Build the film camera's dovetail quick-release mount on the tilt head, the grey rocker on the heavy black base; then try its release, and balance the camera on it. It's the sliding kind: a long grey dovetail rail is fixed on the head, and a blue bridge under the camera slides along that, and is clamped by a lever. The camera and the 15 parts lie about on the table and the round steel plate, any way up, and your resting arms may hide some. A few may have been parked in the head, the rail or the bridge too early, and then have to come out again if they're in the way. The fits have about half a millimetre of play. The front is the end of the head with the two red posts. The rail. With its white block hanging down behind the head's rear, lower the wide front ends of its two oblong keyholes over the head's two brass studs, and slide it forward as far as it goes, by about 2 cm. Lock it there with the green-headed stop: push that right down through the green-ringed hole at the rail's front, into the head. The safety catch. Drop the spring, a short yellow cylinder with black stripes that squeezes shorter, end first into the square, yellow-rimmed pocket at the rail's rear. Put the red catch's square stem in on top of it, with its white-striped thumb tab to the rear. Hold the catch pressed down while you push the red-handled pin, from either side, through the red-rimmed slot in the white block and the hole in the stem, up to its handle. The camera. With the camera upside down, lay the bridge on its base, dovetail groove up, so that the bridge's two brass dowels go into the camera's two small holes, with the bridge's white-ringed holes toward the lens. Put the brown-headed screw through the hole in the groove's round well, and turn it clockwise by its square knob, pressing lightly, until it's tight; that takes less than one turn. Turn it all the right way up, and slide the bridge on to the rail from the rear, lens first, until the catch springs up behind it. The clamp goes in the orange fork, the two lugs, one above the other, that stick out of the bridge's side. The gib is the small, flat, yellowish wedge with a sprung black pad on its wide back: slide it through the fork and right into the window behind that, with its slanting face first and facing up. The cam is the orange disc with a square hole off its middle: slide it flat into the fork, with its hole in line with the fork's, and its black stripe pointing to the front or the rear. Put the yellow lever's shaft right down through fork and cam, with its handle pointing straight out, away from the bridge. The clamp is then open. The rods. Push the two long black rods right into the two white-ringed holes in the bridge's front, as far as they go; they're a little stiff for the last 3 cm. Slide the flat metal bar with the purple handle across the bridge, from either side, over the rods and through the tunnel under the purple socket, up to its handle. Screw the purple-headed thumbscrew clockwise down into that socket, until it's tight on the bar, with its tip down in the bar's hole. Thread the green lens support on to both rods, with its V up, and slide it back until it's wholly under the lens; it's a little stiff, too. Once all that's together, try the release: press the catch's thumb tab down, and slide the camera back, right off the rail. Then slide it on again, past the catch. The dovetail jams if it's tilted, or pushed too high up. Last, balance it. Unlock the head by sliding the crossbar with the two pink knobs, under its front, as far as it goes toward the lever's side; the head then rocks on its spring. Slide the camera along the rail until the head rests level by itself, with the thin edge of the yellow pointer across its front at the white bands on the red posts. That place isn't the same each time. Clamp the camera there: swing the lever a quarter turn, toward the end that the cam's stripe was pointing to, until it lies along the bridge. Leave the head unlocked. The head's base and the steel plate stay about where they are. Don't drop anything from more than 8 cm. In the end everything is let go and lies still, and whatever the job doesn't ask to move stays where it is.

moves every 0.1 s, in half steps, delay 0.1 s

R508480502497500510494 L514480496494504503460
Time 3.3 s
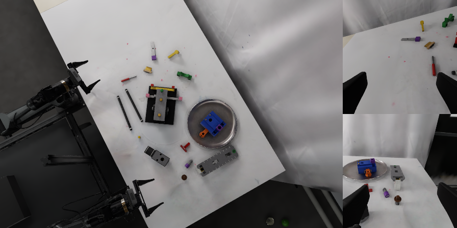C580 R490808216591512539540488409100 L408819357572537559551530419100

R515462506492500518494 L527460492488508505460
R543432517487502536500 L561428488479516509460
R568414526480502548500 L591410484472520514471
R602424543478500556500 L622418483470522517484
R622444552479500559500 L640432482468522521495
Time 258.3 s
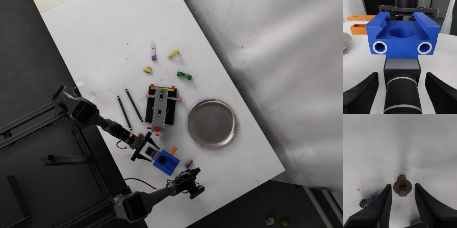C580 R520850227500600500416500446025 L483844255581526448446500416060

R500500500501500498482 L500500500500500500481
R502498501501500498491 L500500500500500500487
R502498501501500498491 L500500500500500500487
R503498499501500498491 L500500500500500500487
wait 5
R503476499
R503452499
R521428512504488489491
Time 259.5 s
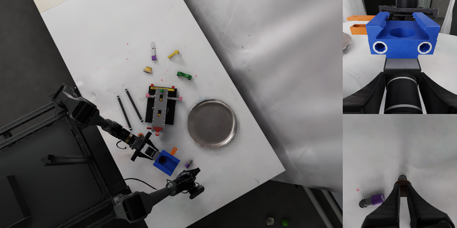C580 R520849227500600500416500446009 L483844255581526448446500416048

R540412527506476481491
R542404539504442472491
R534398551501414469491
R515404552496392470491
R502412549490384472491
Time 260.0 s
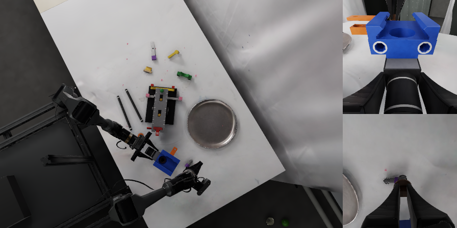C580 R527833234515599507438515423009 L483844255581526448446500416048

R490422547484382475491
R482428545481382476491
R478436540480382475491
R474440538478382474491
R469444535477384476491
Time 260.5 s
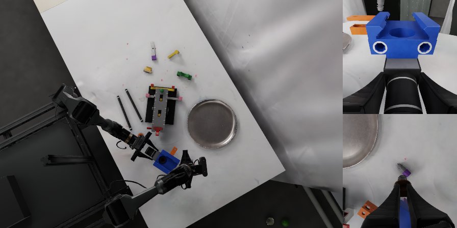C580 R525820243523596514517510402009 L483844255581526448446500416048

R465448533475384475491
R460452530475384475491
R459456528475382475491
R457462524472382476491
R453468522471384477491
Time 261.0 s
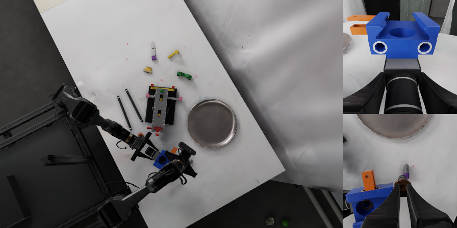C580 R518812250525595519584488446009 L483844255581526448446500416048

R448476519470384479491
R444482515470384479491
R439492507470384481491
R437500502469384483491
R430516491467384489491
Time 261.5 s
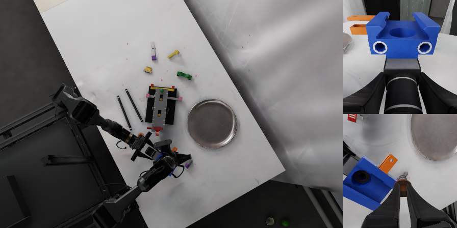C580 R508810254523595520592472527009 L483844255581526448446500416048

R426530482466386495491
R426546468468412505491
R430556461471436511491
R456560473477466517491
R477560487479484518491
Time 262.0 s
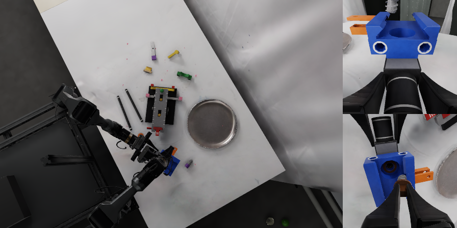C580 R495819250511599512556484581009 L483844255581526448446500416048

R492540498486494513491
R494522499491496509491
R495506497495498504491
R497502498
R497500498
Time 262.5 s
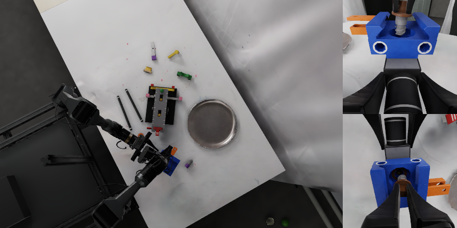C580 R494825249505600506554492584009 L483844255581526448446500416048

R497500498
R495502497
R497500498
R497500498
R495500497
R497500498
R497500498
R497500498
R497500498
R497500498
R497500498
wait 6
